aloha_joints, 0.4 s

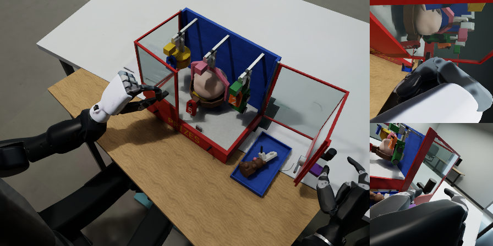R joints -35 -32 -9 40 4 -21 11, 599 -390 193, 60 80 1, 69 -52 50, 41, tips -22 102 165, -25 162 181, -27 98 112, -47 103 114, -63 103 107. L joints -19 14 -22 1 76 -1 41, 467 51 183, 58 -79 -17, 12 -13 98, 36, tips 48 109 158, 50 168 163, 42 111 102, 62 113 95, 78 117 89. Camera 156 -340 821, 40 37 -84, 68 -74 0
[-0.339, 0.240, -0.389, 0.023, 1.329, -0.022, 0.722, 0.50, 0.048, 0.109, 0.158, 0.050, 0.168, 0.163, 0.042, 0.111, 0.102, 0.062, 0.113, 0.095, 0.078, 0.117, 0.089, -0.615, -0.554, -0.165, 0.706, 0.075, -0.371, 0.192, 0.58, -0.022, 0.102, 0.165, -0.025, 0.162, 0.181, -0.027, 0.098, 0.112, -0.047, 0.103, 0.114, -0.063, 0.103, 0.107]

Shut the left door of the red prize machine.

[-0.374, 0.223, -0.397, 0.074, 1.335, -0.032, 0.750, 0.35, 0.048, 0.109, 0.158, 0.050, 0.167, 0.163, 0.042, 0.111, 0.102, 0.062, 0.113, 0.095, 0.078, 0.117, 0.089, -0.638, -0.530, -0.152, 0.705, 0.048, -0.352, 0.164, 0.54, -0.022, 0.102, 0.165, -0.025, 0.161, 0.181, -0.027, 0.098, 0.112, -0.047, 0.103, 0.114, -0.063, 0.103, 0.107]
